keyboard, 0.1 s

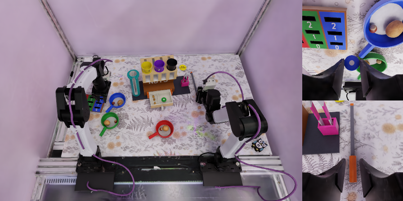R 268 904 579, -10 35 93, 100 3 9, 29. L -293 876 522, -4 100 6, 99 5 -12, 29. Camera 967, -2 86 50, 100 2 0

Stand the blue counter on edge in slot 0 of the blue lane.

L> a7 f6 w2 k1 x29
